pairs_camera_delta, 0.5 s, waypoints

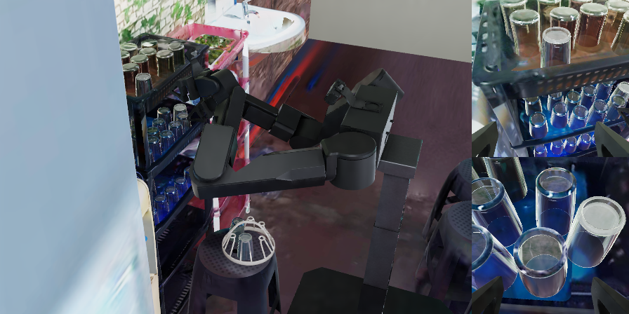R -160 -162 2100, -77 33 54, 33 -53 78, 66. L -164 -214 1679, -72 -2 70, 63 -44 64, 71. Camera 1137, 0 -83 -56

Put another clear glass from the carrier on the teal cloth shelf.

R: position x=+56 y=-19 z=-42 rotation rx=+2.8 ry=-4.9 rz=+7.2 grip=+1 | L: position x=+0 y=+0 z=+0 rotation rx=-0.3 ry=-0.1 rz=+0.2 grip=+1
